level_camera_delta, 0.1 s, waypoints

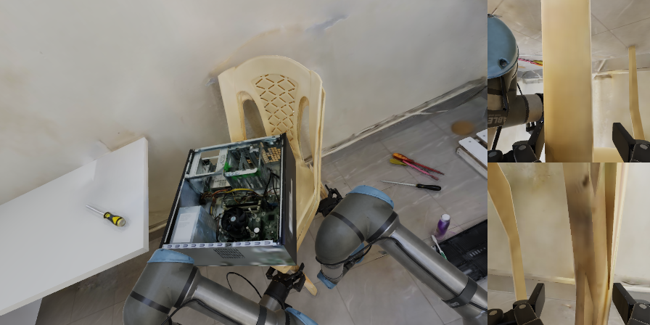R -47 1085 712, -27 9 96, 95 -12 28, 77. L -195 1068 399, 47 27 84, -88 9 46, 76. Camera 1349, -27 71 65, 94 35 0

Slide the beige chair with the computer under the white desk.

R494501498500499499499 L497500500500501500501
